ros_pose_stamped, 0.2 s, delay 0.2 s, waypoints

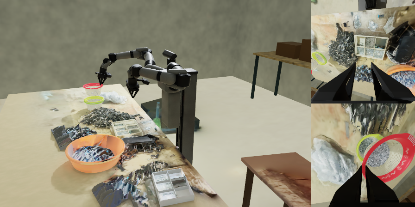R 466 -453 205, 22 9 -97, 91 35 24, 8. L 340 88 265, -1 -23 -97, -1 97 -23, 39. Base. Camera 758 1769 834, -31 -89 -34, -94 33 0
right_pose: {position: {x: 0.4661, y: -0.4534, z: 0.2054}, orientation: {x: 0.562, y: 0.818, z: 0.100, w: 0.066}}
right_gripper: {position: 0.0082}
left_pose: {position: {x: 0.3395, y: 0.0879, z: 0.2647}, orientation: {x: 0.005, y: -0.993, z: 0.118, w: 0.004}}
left_gripper: {position: 0.0392}
base: {forward: 0.0000, left: 0.0000, turn_left: 0.000}

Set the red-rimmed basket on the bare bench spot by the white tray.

right_pose: {position: {x: 0.4552, y: -0.3474, z: 0.1872}, orientation: {x: 0.451, y: 0.884, z: 0.121, w: 0.009}}
right_gripper: {position: 0.0000}
left_pose: {position: {x: 0.3394, y: 0.0878, z: 0.2647}, orientation: {x: 0.003, y: -0.994, z: 0.111, w: 0.000}}
left_gripper: {position: 0.0396}
base: {forward: 0.0000, left: 0.0000, turn_left: -0.002}
